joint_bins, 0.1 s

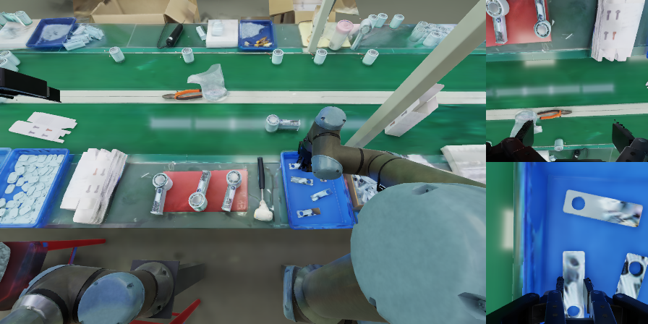R joints 82 -78 128 -141 -90 -103, 455 -232 20, 0 0 -100, -99 -10 0, 24. L joints 86 -121 103 -101 -89 -1, 379 417 475, 49 -1 -87, 4 100 1, 88. Camera 108 4 760, 43 1 -90, 3 -100 0

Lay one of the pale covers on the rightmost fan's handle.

128 122 123 139 128 128 0 128 128 128 128 128 128 255
